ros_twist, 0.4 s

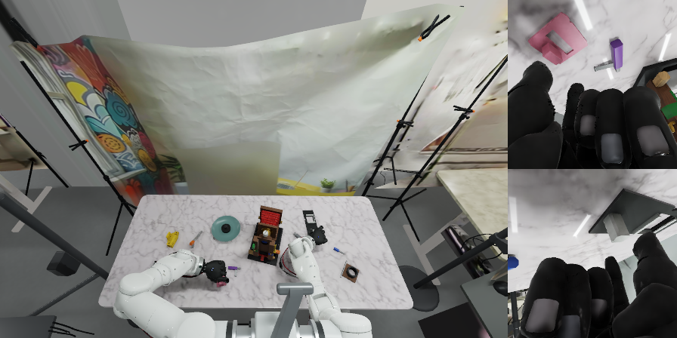R 585 -322 54, 87 3 -50, -4 100 -1, 32, tips 15 -133 209, 29 -160 196, 12 -122 113, 25 -126 115, 25 -115 98. L 314 228 59, -25 -6 -97, 22 -98 0, 34, tips -17 145 192, -6 180 196, -9 130 109, -4 127 98, 8 126 85. Camera -88 66 1320, 69 -1 -73, -1 -100 1

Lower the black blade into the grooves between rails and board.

right_twist: {linear: {x: 0.019, y: 0.002, z: -0.038}, angular: {x: 0.00, y: 0.00, z: 0.00}}
right_gripper: {position: 0.031}
right_thumb: {thumb_x: 0.000, thumb_y: 0.000, thumb_z: 0.000}
right_index: {index_x: 0.000, index_y: 0.000, index_z: 0.000}
right_middle: {middle_x: 0.000, middle_y: 0.000, middle_z: 0.000}
right_ring: {ring_x: 0.000, ring_y: 0.000, ring_z: 0.000}
right_little: {little_x: 0.000, little_y: 0.000, little_z: 0.000}
left_twist: {linear: {x: 0.000, y: 0.000, z: 0.000}, angular: {x: 0.00, y: 0.00, z: 0.00}}
left_gripper: {position: 0.037}
left_thumb: {thumb_x: 0.000, thumb_y: 0.000, thumb_z: 0.000}
left_index: {index_x: 0.000, index_y: 0.000, index_z: 0.000}
left_middle: {middle_x: 0.000, middle_y: 0.000, middle_z: 0.000}
left_ring: {ring_x: 0.000, ring_y: 0.000, ring_z: 0.000}
left_little: {little_x: 0.000, little_y: 0.000, little_z: 0.000}
